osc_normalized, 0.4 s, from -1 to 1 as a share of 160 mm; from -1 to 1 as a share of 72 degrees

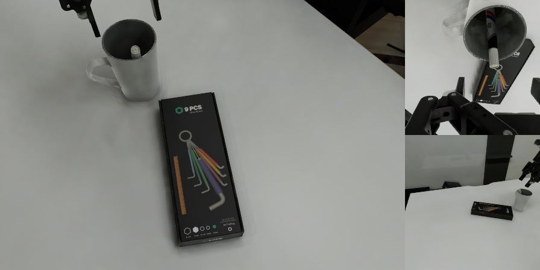R 656 -63 185, 14 36 -92, -93 37 0, 82. Camera 824 280 576, -30 -34 -89, -75 67 0

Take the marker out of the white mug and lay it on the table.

[0.003, 0.019, -0.178, 0.000, 0.000, 0.000, -0.85]
